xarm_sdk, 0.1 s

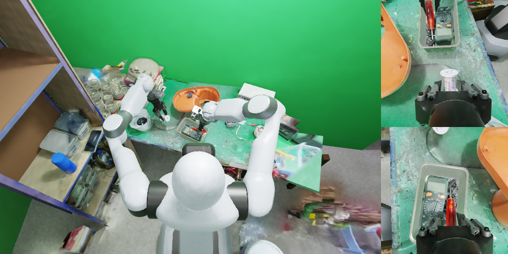R 548 -19 65, 22 20 -96, 92 -38 13, 30. L 611 202 97, -15 -28 -95, -88 48 0, 39. Camera -199 14 1310, 52 1 -85, 1 -100 -1
right.set_servo_cartesian([548.1, -18.6, 65.4, 172.3, -15.5, 69.8])
right.set_gripper_position(288)
left.set_servo_cartesian([611.4, 202.1, 96.9, -179.9, -18.3, -118.6])
left.set_gripper_position(368)

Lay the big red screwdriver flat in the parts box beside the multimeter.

right.set_servo_cartesian([563.4, 5.1, 73.8, 171.9, -15.5, 69.9])
right.set_gripper_position(0)
left.set_servo_cartesian([611.4, 202.1, 96.8, -179.9, -18.2, -118.7])
left.set_gripper_position(0)
